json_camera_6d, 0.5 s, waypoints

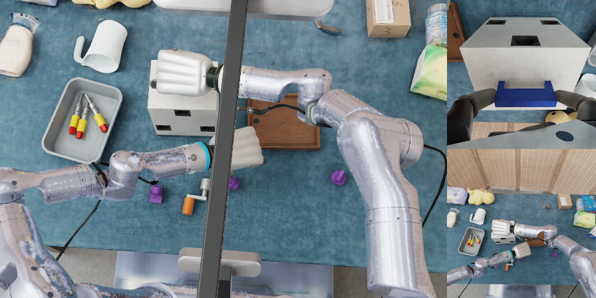R -79 -136 1122, 0 -1 100, -100 -2 0, 69, tips 1 91 125, -10 150 141, -17 88 82, -34 80 76, -54 84 76. L 37 41 1217, 3 39 92, 95 -28 9, 38, tips -9 97 125, 7 129 148, 12 80 78, 30 77 73, 48 81 67. Camera 1221, 0 -30 -95
{"right": {"position": [-0.079, -0.136, 1.122], "rotation": [-0.024, 1.000, 0.011, -1.000, -0.024, 0.005], "gripper": 0.069, "thumb": [0.001, 0.091, 0.125], "index": [-0.010, 0.150, 0.141], "middle": [-0.017, 0.088, 0.082], "ring": [-0.034, 0.080, 0.076], "little": [-0.054, 0.084, 0.076]}, "left": {"position": [0.037, 0.041, 1.217], "rotation": [-0.296, -0.875, 0.383, 0.955, -0.283, 0.091], "gripper": 0.038, "thumb": [-0.009, 0.097, 0.125], "index": [0.007, 0.129, 0.148], "middle": [0.012, 0.080, 0.078], "ring": [0.030, 0.077, 0.073], "little": [0.048, 0.081, 0.067]}}

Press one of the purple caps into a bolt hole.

{"right": {"position": [-0.079, -0.136, 1.122], "rotation": [-0.024, 1.000, 0.010, -1.000, -0.024, 0.005], "gripper": 0.023, "thumb": [0.001, 0.090, 0.125], "index": [-0.010, 0.149, 0.141], "middle": [-0.017, 0.088, 0.082], "ring": [-0.034, 0.080, 0.076], "little": [-0.054, 0.084, 0.076]}, "left": {"position": [0.035, 0.040, 1.222], "rotation": [-0.293, -0.863, 0.412, 0.955, -0.283, 0.086], "gripper": 0.045, "thumb": [-0.009, 0.098, 0.124], "index": [0.007, 0.129, 0.148], "middle": [0.012, 0.080, 0.078], "ring": [0.030, 0.077, 0.073], "little": [0.048, 0.081, 0.067]}}
